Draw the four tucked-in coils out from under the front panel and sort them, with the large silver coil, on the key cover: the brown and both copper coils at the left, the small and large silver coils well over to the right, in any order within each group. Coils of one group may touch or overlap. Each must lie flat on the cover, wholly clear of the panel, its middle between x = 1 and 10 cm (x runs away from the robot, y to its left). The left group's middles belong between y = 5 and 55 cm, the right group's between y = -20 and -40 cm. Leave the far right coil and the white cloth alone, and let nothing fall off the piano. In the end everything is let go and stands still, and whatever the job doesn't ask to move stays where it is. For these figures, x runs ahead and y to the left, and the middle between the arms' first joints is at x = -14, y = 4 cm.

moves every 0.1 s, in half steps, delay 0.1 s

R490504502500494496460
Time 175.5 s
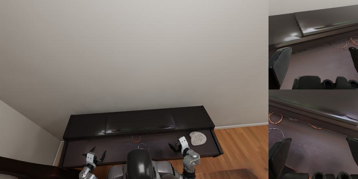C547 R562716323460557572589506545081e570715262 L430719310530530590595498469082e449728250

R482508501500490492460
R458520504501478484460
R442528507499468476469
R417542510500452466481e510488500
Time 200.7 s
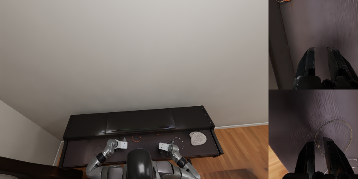C547 R560759324496595532522470593012e578704274 L466750327529593522488526404016e427711282

R455452576498466492500 L591516522496520502500
R444476584493458488500 L593526522496520504500
R453506576491466488500 L581532520496518504500
R469528563491476488500 L565532517496516504500
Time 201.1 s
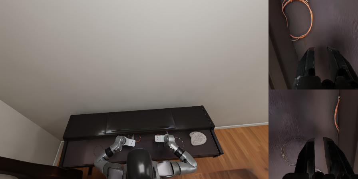C547 R550750342492594533499467594012e577703288 L484752332533593518476526407016e435716293

R482536537492488492500 L542526512496510504500
R491526530496496494500 L530518509500508504500
R497514516 L514510505
R497502512 L508502504
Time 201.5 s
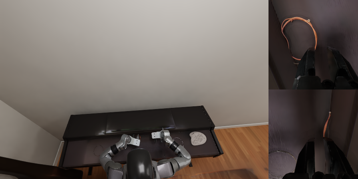C547 R547756346493596527494472596012e573706295 L490756333532594514471523407016e441718298

R500498508 L502498504
R498496508 L504496504
R498496508 L504496504
R496494508 L504496504
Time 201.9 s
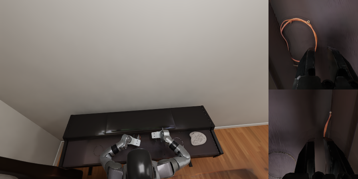C547 R547756347494596527494472596012e572706296 L490756333531594514470524407016e441718298

R498496508 L504498502
R500498504
hold
hold
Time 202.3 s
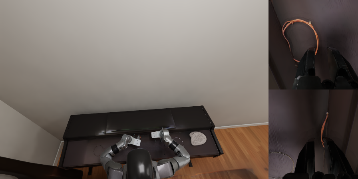C547 R547756347494596528494472596012e572706297 L490756333532594514470524408016e442718298

hold
R502506508 L504506504
R503512516 L506514508
R503516516 L504518508
R504518508 L500518506
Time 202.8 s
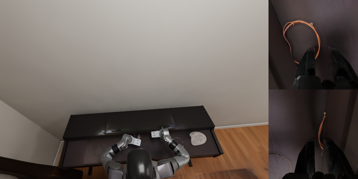C547 R548757349494596528494471596012e571707297 L491757335532594515470525408016e442718299

R502516502 L500516502
R500512506 L500516498
R500508504 L500514496
R502506504 L498510496
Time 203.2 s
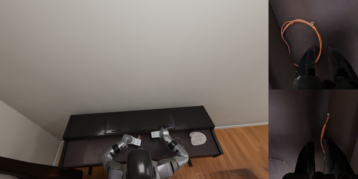C547 R548760349494596527493473596012e571708298 L491759335532594515470525408016e443719299

R500506504 L498506496
R500504504 L498506496
R500504504 L496506496
R500504504 L496508496
R500504504 L498506496
R500504504 L496506496
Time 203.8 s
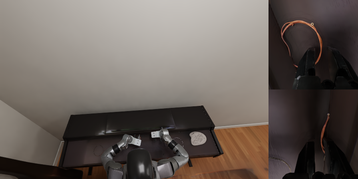C547 R548760349494596527493473596012e571708298 L492759335532593515469526408016e443719298

R500504504 L496506496
R500504504 L496506496
R500504504504500500488 L496506496496498500484
R500504504504500500488 L496506496496498500484
R500506498 L498506498498498500495
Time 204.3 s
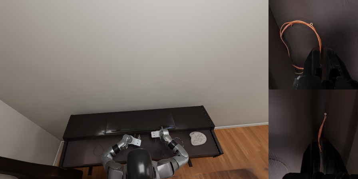C547 R548759350494595529493471595003e571708298 L492760335532593515469525408003e443719298

R500506496 L498504498
R500506496 L498504498
R500506496 L498504496
R500506496 L498504496
R500506496 L498504496
R501502488 L498502492
R501500478 L499500486
R502504456 L495502472
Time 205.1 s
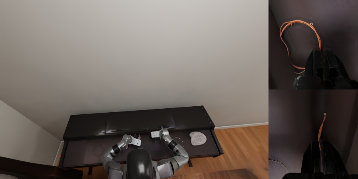C547 R548760349494595530493470595002e571708296 L492760335532593516471526408003e443719297

R503508440 L494504462
R499510430 L488496449498498500498
R495510426 L481488443500496500499
R478500421500496500499 L461484442502486498499
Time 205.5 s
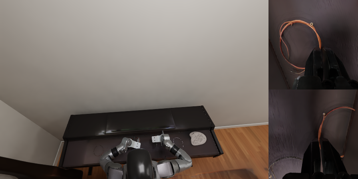C547 R548762338494595530493470595002e574708289 L489760326531594514472523407003e439720291

R462488420500492502499 L442482447502478496499
R423484434502474502499 L424486457504466494499
R394488443500460502499 L415488466506460494499
R372496454498442502499 L411490474506456492499
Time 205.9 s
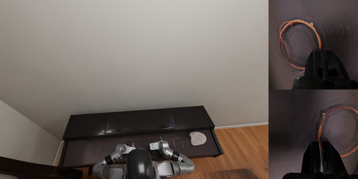C547 R536759327489595529481470593002e573710287 L475760316528594519491522403003e431717278

R366504456496432502499 L407488484506454492499
R366510460496428502499 L408490492506460492499
R366512462494430502499e425538557 L412494496508464494499
R379520467494444498499 L420500502506476496499
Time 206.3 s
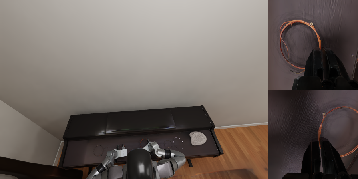C547 R508759321473594520443468576002e561716299 L457761312524593528520523405003e426711261

R389524473496456498499 L428504503506484498499
R415526480498476496499 L442504503504492498499
R431526483498488496499 L452504498
R454518488498496496499 L466500498
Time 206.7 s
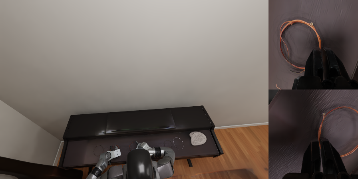C547 R493762319471595515433469567002e550721304 L447762312523592531525525407003e426707256

R468512493 L476500497
R486506495 L488498499
R494504496e492494510 L494500498
R498502494e498494508 L498500496
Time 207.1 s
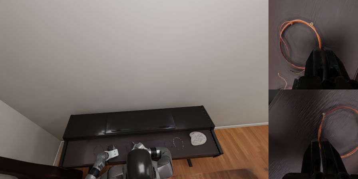C547 R489763319472595516432469566002e544722305 L444762312523592532525526407003e425706255

R498502492 L498500496
R498502490 L498498496
R499502488 L498498496
R498502490
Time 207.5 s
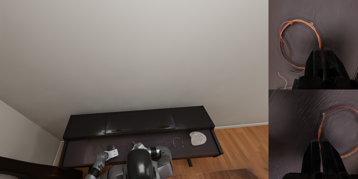C547 R489763319472595516432469567002e544721306 L444762312523592532525526407003e425706255

R498502492
R500500496
R500500496
hold
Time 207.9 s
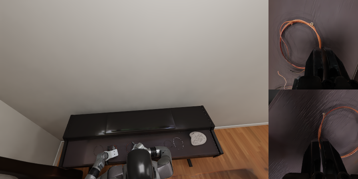C547 R489763318472595515432470566002e544721306 L444762312523592531526525407003e425705255

hold
hold
hold
R500486502502502502529 L500488500502500500529
R502472502502506504529 L500476500506500500529
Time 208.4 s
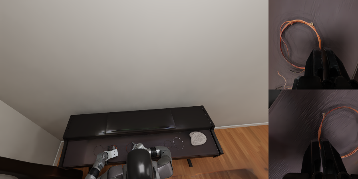C547 R489763317473595513432471567010e545721306 L444761312523592531525525407011e425704254

R516438507506512508520 L488446507512498503519
R531412513510520510500 L475422515518496503500
R553408518511524515500e547456526 L457414524522496503500
R569418517511524517500e567450515 L442418533526496503500
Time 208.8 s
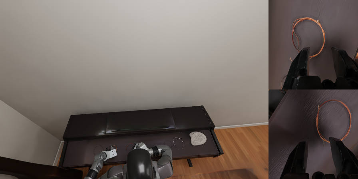C547 R494751318470594519439466572030e549718308 L441751312522590538526532409030e425701251

R564446509507518514500 L445440532522496503500
R540466500503510512500 L453462522514496501500
R516482503504506508500 L473484511506496500500
R506488506504504504500 L486494503
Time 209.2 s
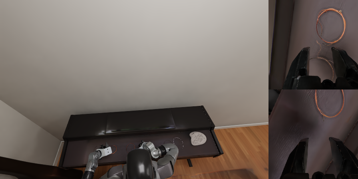C547 R504745319467591524448462576030e557713308 L433744316520586546526541413030e425699249

R500494506 L494498502
R500496508 L494498502
R500496508 L496500502
R500496508 L496500502
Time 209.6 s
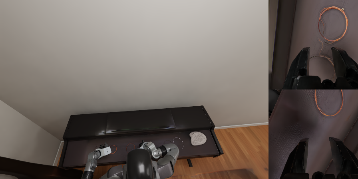C547 R504745319467591524448462576030e558712308 L433743316520586547526541413030e425699249

R500496508 L496500502
R500496506
R500498504
hold
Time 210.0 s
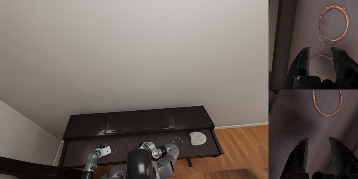C547 R504744319466591525449460576030e558712308 L433743316519586547527541413030e425699249

hold
hold
hold
hold
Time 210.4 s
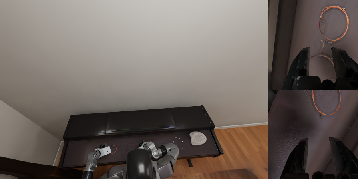C547 R504744320466591525449460576030e558712308 L433743316519586547527541413030e425699250

hold
hold
hold
hold
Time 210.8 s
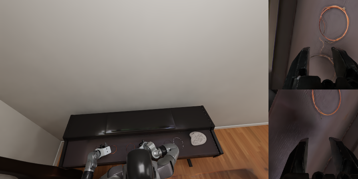C547 R504744320467591525449460576030e558712308 L433743316519586547527541413030e425699250

hold
hold
hold
hold
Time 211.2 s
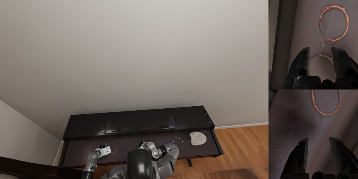C547 R504744320467591525449460576030e558712308 L433743317519586547528541413030e425699250

done
